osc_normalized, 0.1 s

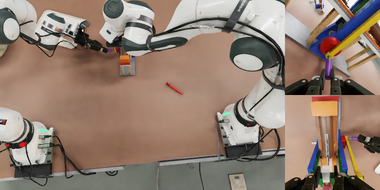R 424 19 219, 37 -3 -93, 7 100 -1, 30. L 446 140 47, -40 -85 -35, -71 4 71, 14. Camera -210 -24 1088, 33 -2 -94, -9 -100 -1

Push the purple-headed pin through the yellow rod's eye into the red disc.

[0.000, 0.000, 0.000, 0.000, 0.000, 0.000, 1.00, 0.004, -0.001, 0.001, 0.000, 0.000, 0.000, 0.99]
